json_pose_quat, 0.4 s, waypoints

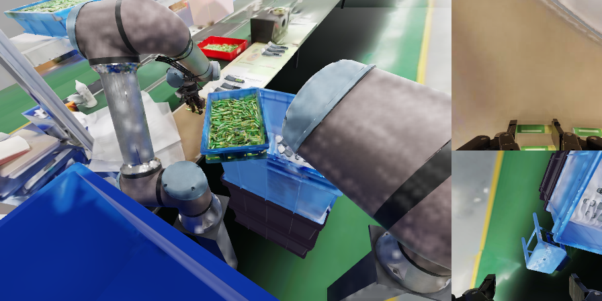R 373 -361 405, 45 2 -89, -1 100 2, 87. L 546 540 13, 0 0 -100, 28 96 0, 44. Camera -269 31 670, 62 30 -73, 29 -95 -14
{"right": {"position": [0.373, -0.361, 0.405], "rotation": [0.233, -0.005, 0.972, 0.009], "gripper": 0.087}, "left": {"position": [0.546, 0.540, 0.013], "rotation": [0.000, -0.140, -0.990, 0.000], "gripper": 0.044}}

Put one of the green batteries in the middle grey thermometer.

{"left": {"position": [0.544, 0.530, 0.041], "gripper": 0.004}}
